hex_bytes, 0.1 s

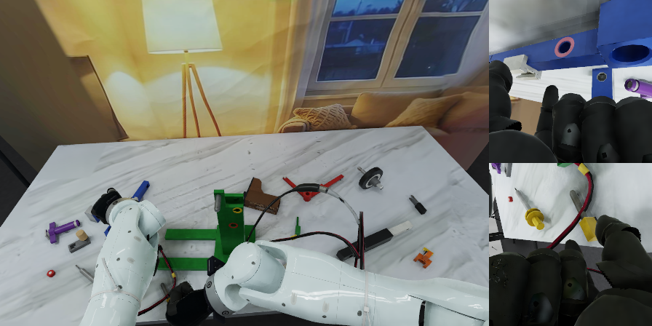R -160 649 216, -29 89 36, 83 5 55, 28, tips 13 -125 204, 25 -150 200, -1 -111 118, 8 -116 107, 22 -114 97. L -380 659 494, 10 75 65, -99 0 16, 44, tips -24 128 202, -10 173 196, -10 125 107, -2 127 93, 8 125 80. Camera 704, -1 70 72, 100 2 0

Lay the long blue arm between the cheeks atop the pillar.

8117798008127C17D9B0C8008008008008008008008008008008008008008008007FD7FC8558147FF81986E800800800800800800800800800800800800800800800
